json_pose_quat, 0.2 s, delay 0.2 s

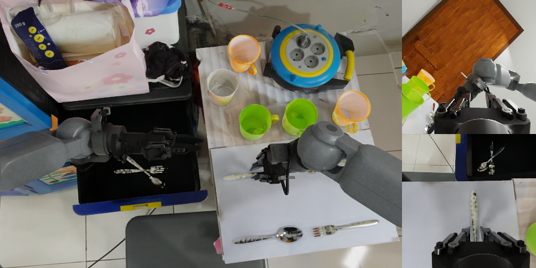R 336 -182 281, -2 35 -94, 100 7 0, 21. L 375 -33 493, -11 -98 14, -69 17 70, 30. Camera 160 -29 1373, 26 -2 -97, -6 -100 0
{"right": {"position": [0.336, -0.182, 0.281], "rotation": [0.130, -0.672, -0.719, -0.122], "gripper": 0.021}, "left": {"position": [0.375, -0.033, 0.493], "rotation": [0.712, 0.592, -0.282, 0.249], "gripper": 0.030}}

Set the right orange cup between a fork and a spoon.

{"right": {"position": [0.335, -0.183, 0.290], "rotation": [0.130, -0.673, -0.718, -0.122], "gripper": 0.026}}
